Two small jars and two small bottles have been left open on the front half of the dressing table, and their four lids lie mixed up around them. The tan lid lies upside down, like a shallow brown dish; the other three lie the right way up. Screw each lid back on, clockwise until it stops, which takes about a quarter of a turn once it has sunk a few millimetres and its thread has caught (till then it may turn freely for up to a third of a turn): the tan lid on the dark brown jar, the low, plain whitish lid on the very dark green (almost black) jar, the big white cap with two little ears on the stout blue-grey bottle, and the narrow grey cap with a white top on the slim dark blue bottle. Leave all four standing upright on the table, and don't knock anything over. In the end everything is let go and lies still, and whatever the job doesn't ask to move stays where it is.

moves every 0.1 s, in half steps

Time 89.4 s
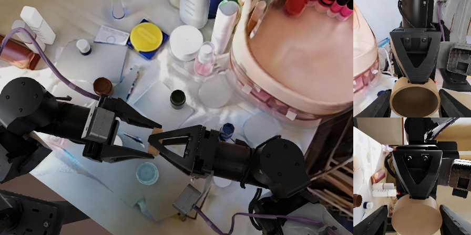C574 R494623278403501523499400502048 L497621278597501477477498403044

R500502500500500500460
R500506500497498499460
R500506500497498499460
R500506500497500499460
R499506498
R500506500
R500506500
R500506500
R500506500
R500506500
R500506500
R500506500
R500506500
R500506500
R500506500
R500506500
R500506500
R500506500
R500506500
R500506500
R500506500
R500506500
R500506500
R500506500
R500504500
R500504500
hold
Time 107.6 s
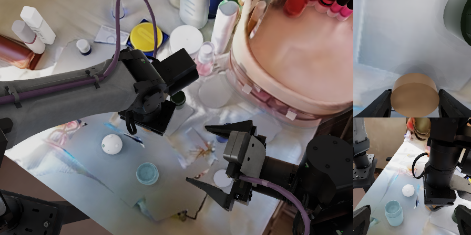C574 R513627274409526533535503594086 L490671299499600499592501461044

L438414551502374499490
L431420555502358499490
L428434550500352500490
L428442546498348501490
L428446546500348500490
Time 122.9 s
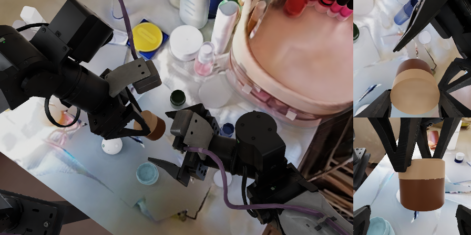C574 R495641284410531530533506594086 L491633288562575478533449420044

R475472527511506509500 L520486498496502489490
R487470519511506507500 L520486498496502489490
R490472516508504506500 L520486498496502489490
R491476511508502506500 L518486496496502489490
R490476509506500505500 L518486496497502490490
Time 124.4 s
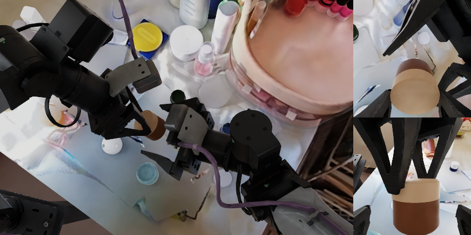C574 R493637286410527533535503594086 L491632288563575478533449421044

R497494503 L518488496497502490490
L518486496497502490490
L518486496497504490490
L518486496497504490490
L518486496497504490490
L518488496497502490490
L518486496497502490490
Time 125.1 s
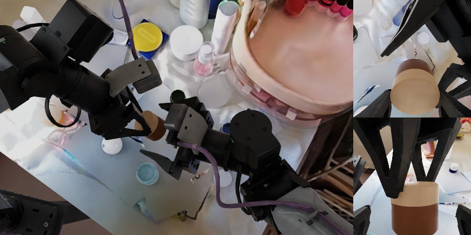C574 R493637286409527533535503594086 L491632288563574477533448421044

L516488499497502490490
L515490500498502492490
L515490500498502492490
L513490500498502492490
L515490500498502492490
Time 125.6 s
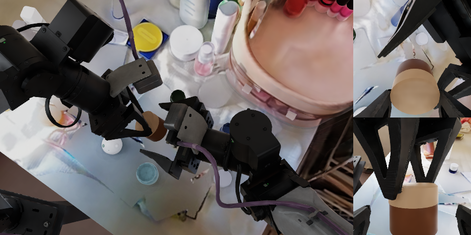C574 R493637287409527533535503594086 L492632288564574477532448421044

R500500500500500500460 L513490502498502492490
R500500500500500500460 L513492502500502494490
R500500500500500500460 L513492502500502494490
R500500500500500500460 L513492502500502494490
R500500500500500500460 L513492502500502494490
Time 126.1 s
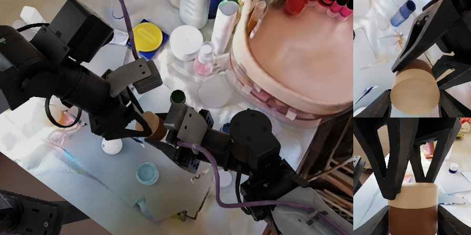C574 R493637287410527533535503594043 L492632288564573477532447421044

R500500500500500500460 L513492502500502494490
R500500500500500500460 L513492502500502494490
L513492502512514490490
L513492502524528484490
L511492503536540480490
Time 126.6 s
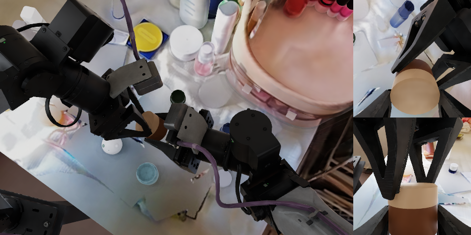C574 R493637287410527533535502594043 L492632288564573477528449419044

L511492503541548479490
L513492500545552477490
L513492500547554477490
L513492500549556476490
L512492498551558476490
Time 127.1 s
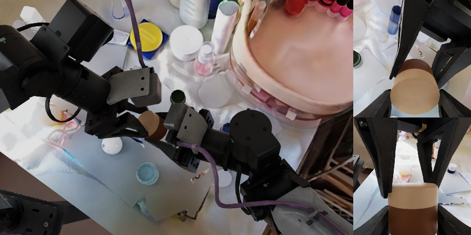C574 R493637287410527534536501593043 L492632288564573477500470405044

L512490498551560476490
L512490498553560475490
R500500494494498502490 L511490496557566474490
R500500500500500500490 L500500500500500500490
R500500500500500500490 L500500500500500500490
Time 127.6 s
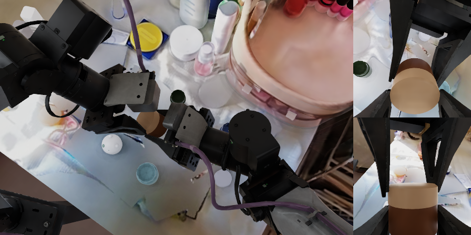C574 R493637288411527537538497593043 L492632289565573478489481403044

hold
hold
hold
L503500501490488503490
L503500501481478506490
L503500501492490502490
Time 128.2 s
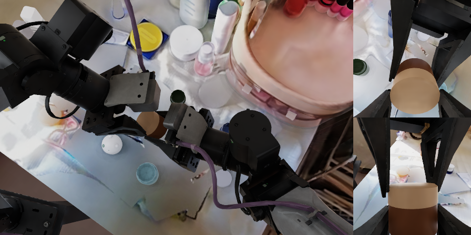C574 R493637288410527536537500593043 L492632289564573477491478403044

R501498504 L501498504506504498490
R502498506506502498490 L501498504517518493490
R502498506506502498490 L501498504528528489490
R501498504 L501498504536538487490
L501500502541546485490
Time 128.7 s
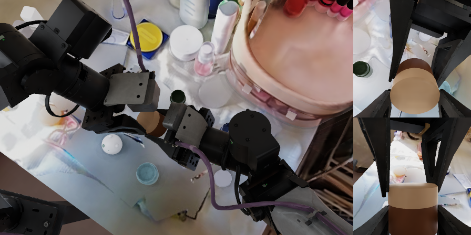C574 R493637289412526539539495592043 L492631290565573479487483402044

L501500497549554482490
R500500500500500500490 L500500500500500500490
R500500500500500500490 L500500500500500500490
hold
hold
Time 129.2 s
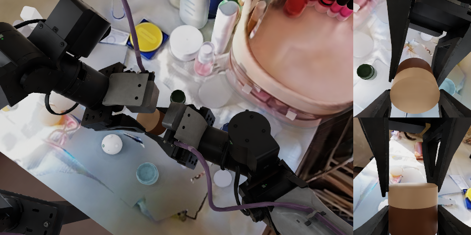C574 R493637290412526540540493591043 L492631290565573479484487402044

hold
R501500502502500499540
R501500502502500499540
R501500502502500499539
R501500504502502499507
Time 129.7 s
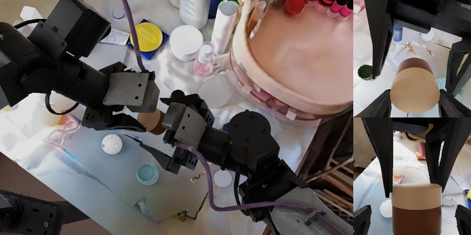C574 R493636289412526539539494592086 L492631290566573480484488402044

R501500504
R502500506
R502500506
R502500506
R527494493 L477486507499500504490
R551486482 L455470516502500506490
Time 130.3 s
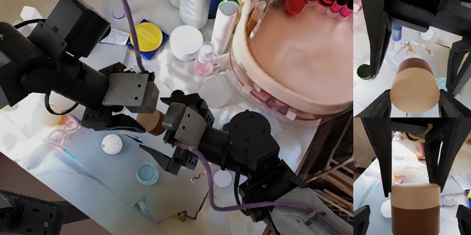C574 R494636289412526539539495592087 L491631291565573479483487402044

R575484451506500486500 L424500545510502531490
R587488424509496474500 L401536571519504553490
R573506399511488457500 L385586582524506576490
R561536386509484441500 L373622584525508593490
R550568373504480425500 L368630586526508597490
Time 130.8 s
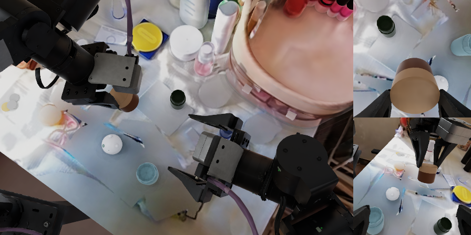C574 R506626278414530541536480591087 L478638303544589487486492401044

R548582367502478413500 L368622594531508597490
R553576362505474404500 L394618577528506575490
R561568361508470399500 L421616561523506554490
R565564381507474410500 L446602536517504533490
R569564407504480421500 L461592523509502522490
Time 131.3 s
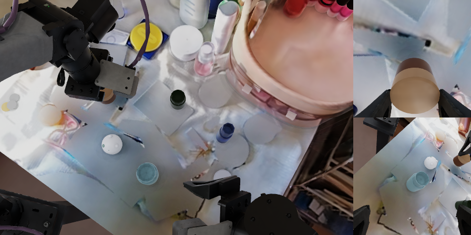C574 R509633249430567525500465594087 L464663314506600497483498401044

R565556452503492442500 L474558519509500514490
R552540479504500461500 L478532517508500512490
R537522497505502477500 L478514511506498511490
R525512500506500486500 L477514507504498511490
R517506501505498490500 L475514501502498512490
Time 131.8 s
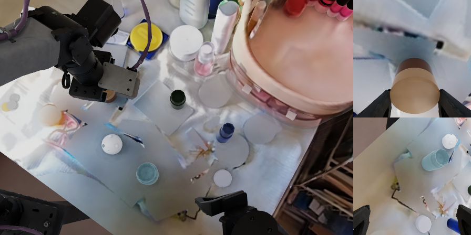C574 R515638244443579523492467594087 L464667316505600501483501401044

R515504500506498492500 L474514498498498513490
R513502500506498492500 L474514496498498513490
R513502500506498494500 L474514496498498513490
R513502500506498494500 L474514496498498513490
R511502501506498494500 L474514496498498513490
R511502501505498494500 L474514496498498513490
R510502499505498494500 L475514495497498511490
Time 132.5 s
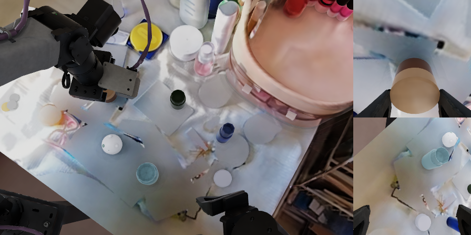C574 R515639244444579524492466594087 L464667316505600501483502401044

R510502499505498494500 L476514497497498511490
R510502499505498494500 L478514496497500509490
R510502499505498494500 L480514496499500509490
R510502499505498494500 L480514498499500509490
R510500499505498494500 L482514495499500509490
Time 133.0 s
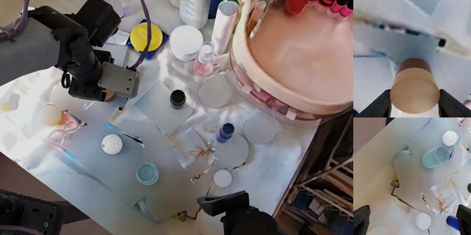C574 R516639244445580524492466594087 L463667317504600501483502401044

R506500500 L482514495497500509490
R504498501 L481514493497500509490
L481514493497500509490
L482514495496500508490
L482514495496500508532
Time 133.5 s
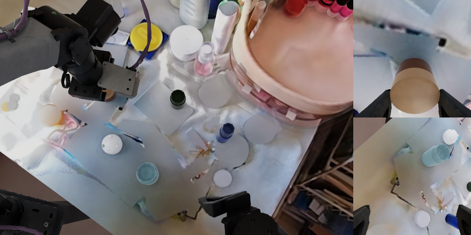C574 R516639244446580525491465593087 L463667317504600502483502401045

L482514495496500508532
L484514495496500508528
L492506496
hold
hold
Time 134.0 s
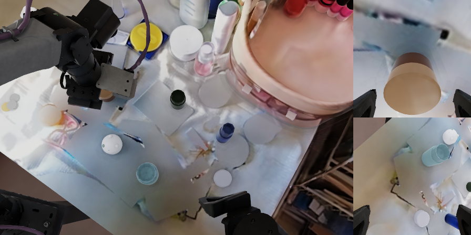C574 R516639244446580525490465593087 L461669317500600501484501401074

hold
L501474496
L499448496
L488418521498502494500
L480392548500506487500
L469400567500508481495
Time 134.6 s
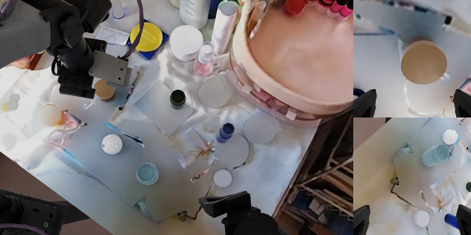C574 R516639244446580525490465593087 L458660322501600500484500401073

L464424564497512478495
L465450555491516478500
L481472531490516482500
L486482534490518480500
L484480541491518478500
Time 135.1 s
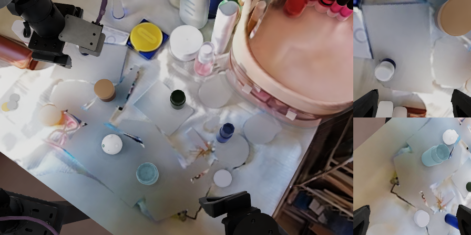C574 R516639244446580525490465593087 L449653334510599498479500402070

L481476559492518475500
L486480542496512480500
L494496529494514481493
L504506520492514482493
L507510527494512481500
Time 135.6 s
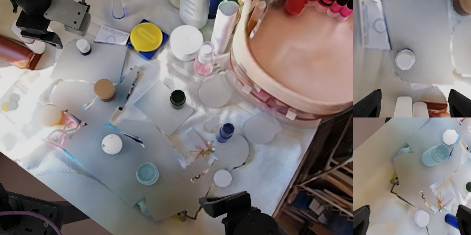C574 R516639244446580525490465593087 L444653344518598494473499404064

L502510527496508482500
L505500515498506486500
L513498507500504487500
L519500500499504490500
L519506500500502492500
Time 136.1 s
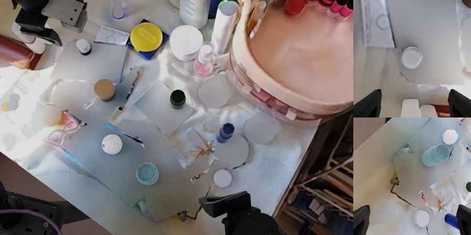C574 R516639244446580525490465593087 L443656347521597493471499404064

L520512498500502492500
L520516498500502492500
L520520496498502492500
L520514498500500492500
L518510498500500492500
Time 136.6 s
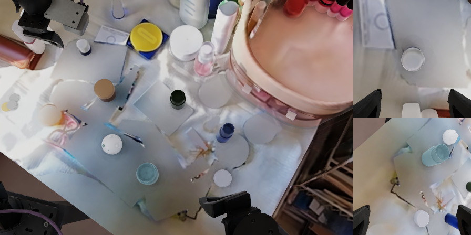C574 R516639244446580525490465593087 L443658347521597493471500404064

L518504496498500492500
L518500498500500492500
L518498498498500492500
L518498498498500492500
L518498496498500492500
L518498496498500494500
L518496496498500494500
L518498496498500494500
L516498497498500494500
L516498497498500494500
L516496497498500494500
L516496497498500494500
L516496497498500494500
L516496497498500494500
L516496497498500494500
L514498498498500494500
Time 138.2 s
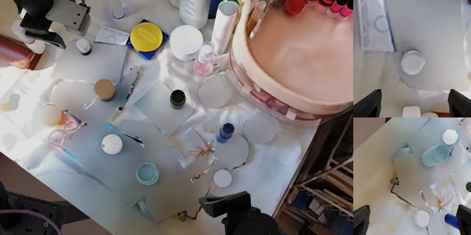C574 R516639244446580525490465593087 L444659347522597493471500404064

L512498498
L506498500
L504498501
L504498501
L504498501
L503498501
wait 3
L513518500
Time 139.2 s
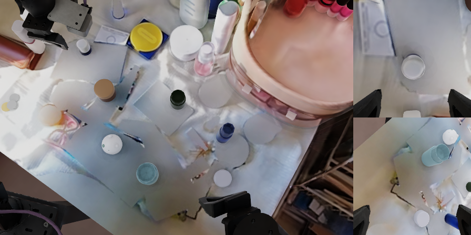C574 R516639244446580525490465593087 L445659346524597492470500405064

L525540499
L530558497
L529572491
L516562497
L508546504
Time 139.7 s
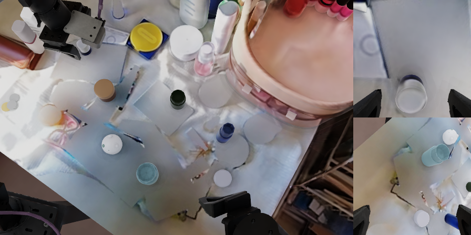C574 R516639244446580525490465593087 L450669345524597490470498405064

L503530510506498498500
L500522508
L501518502504500499460
L500514500502500499460
L499510496500500500460
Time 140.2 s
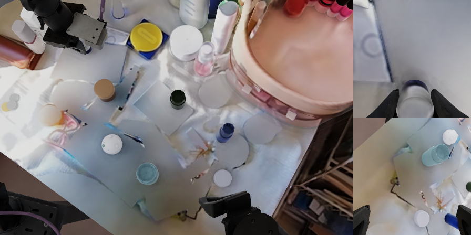C574 R516639244446580525490465593087 L450672346524597493470500405030

L499508498500500500471
L499508496500500500471
L499508496500500500471
L502480493
L505452488500498500490
L532428450500492500490
L560408418502486499490
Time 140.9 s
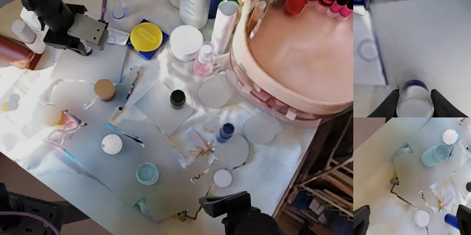C574 R516639244446580525490465593087 L453669342524597491471498404029

L588400386506480498490
L599410374504474499490
L603430381502466499490
L607444395503462501490
L613448408504460501490
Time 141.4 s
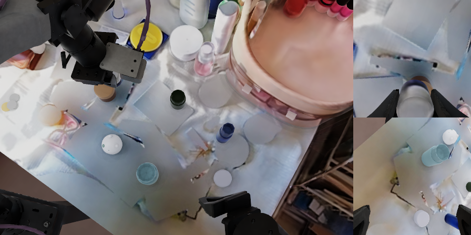C574 R516639244446580525490465593087 L476653316524597492479497402029

L618448417504458501490
L623446430506456500490
L629440445508454500490
L635436462510454499490
L635448468506454500490
